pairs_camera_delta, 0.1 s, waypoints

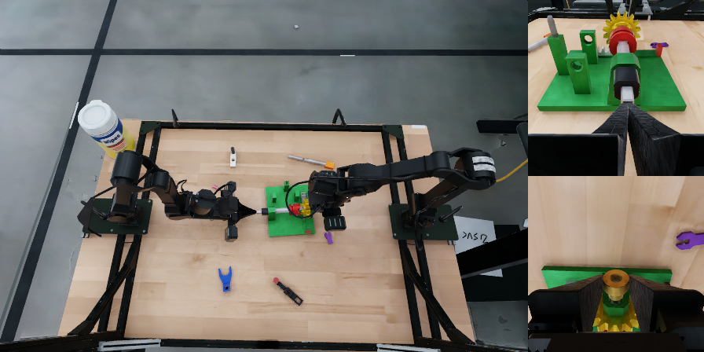R 190 101 1007, -23 38 89, 8 92 -37, 26. L -37 118 1007, 94 8 34, 7 91 -40, 0. Camera 1021, 0 -41 -91

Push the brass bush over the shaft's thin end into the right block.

R: position x=-3 y=+0 z=+0 rotation rx=-0.1 ry=-0.2 rz=+0.2 grip=-4 | L: position x=+0 y=+0 z=+0 rotation rx=-0.5 ry=+0.2 rz=+0.0
